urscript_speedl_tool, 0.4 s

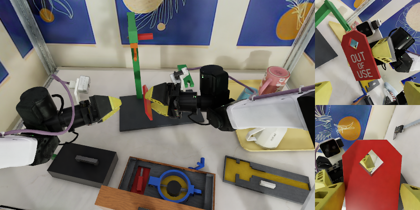R -26 412 420, -97 15 19, 20 93 30, 57. L -117 391 384, 92 2 39, 25 -79 -56, 78. Camera 606, -1 71 70, 100 1 0

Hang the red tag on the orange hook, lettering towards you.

speedl(in_tool([0.006, -0.034, 0.005, 0.22, -0.08, -0.21]), a=5) # right
rq_move(127) # right
speedl(in_tool([-0.006, 0.011, 0.053, -0.12, -0.01, -0.06]), a=5) # left
rq_move(41) # left
